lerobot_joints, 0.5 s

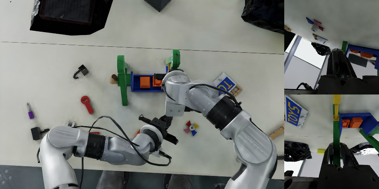R joints -106 -39 90 20 -29 -34 56, 381 -45 122, 48 3 -87, -9 100 -1, 16. L joints -69 37 -93 -23 80 16 -54, 275 -50 50, 66 -48 -58, 36 88 -32, 0. Camera 145 19 834, 24 2 -97, 10 -100 0
{"right_j1.pos": -105.6, "right_j2.pos": -38.8, "right_j3.pos": 90.5, "right_j4.pos": 20.4, "right_j5.pos": -28.8, "right_j6.pos": -33.7, "right_j7.pos": 55.9, "right_grip.pos": 19, "left_j1.pos": -68.9, "left_j2.pos": 37.5, "left_j3.pos": -93.2, "left_j4.pos": -23.0, "left_j5.pos": 79.8, "left_j6.pos": 15.7, "left_j7.pos": -54.4, "left_grip.pos": 0}

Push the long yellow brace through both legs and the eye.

{"right_j1.pos": -105.1, "right_j2.pos": -42.4, "right_j3.pos": 89.9, "right_j4.pos": 11.4, "right_j5.pos": -27.4, "right_j6.pos": -29.1, "right_j7.pos": 59.2, "right_grip.pos": 0, "left_j1.pos": -68.9, "left_j2.pos": 37.5, "left_j3.pos": -93.2, "left_j4.pos": -23.0, "left_j5.pos": 79.8, "left_j6.pos": 15.7, "left_j7.pos": -54.4, "left_grip.pos": 0}
